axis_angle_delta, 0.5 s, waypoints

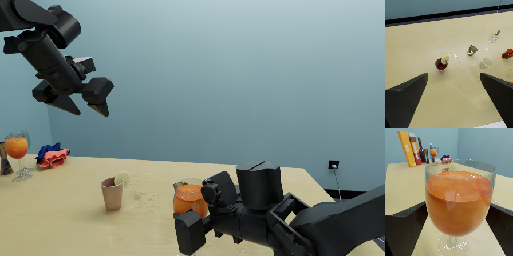R 234 -13 143, 60 76 -26, 78 -62 -1, 74. L 314 248 345, 62 -14 -77, -22 -98 0, 86. Camera -176 -57 413, 97 10 -20, 10 -100 0

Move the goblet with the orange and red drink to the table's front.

right position: 0.0 0.0 -0.7; rotation: 0.68 0.26 0.68 0.3; gripper: 3.3
left position: 0.0 0.0 0.0; rotation: -0.24 -0.03 0.97 0.2; gripper: 8.6
